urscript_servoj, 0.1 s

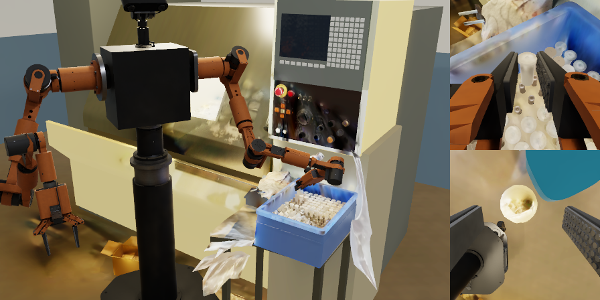R joints 117 -68 -83 -116 29 128 8, 366 -392 282, 25 4 -97, -1 -100 -4, 72. L joints 42 96 7 63 -85 97 -119, 148 619 178, -75 7 -65, 9 100 0, 18. Torso joints 58. Base. Camera 1553 -477 992, -83 43 -34, 46 89 0
servoj([2.0424, -1.1793, -1.4534, -2.0165, 0.5036, 2.2423, 0.1344]) # right
rq_move(1) # right
servoj([0.7284, 1.6703, 0.1274, 1.0959, -1.4833, 1.6929, -2.0703]) # left
rq_move(191) # left
set_torso([0.058])
set_base([0.000, 0.000, 0.0000])

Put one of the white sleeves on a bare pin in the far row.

servoj([0.7546, 1.5627, 0.0993, 0.7718, -1.3690, 1.7804, -2.2781]) # left
rq_move(206) # left
set_base([0.000, 0.000, 0.0002])
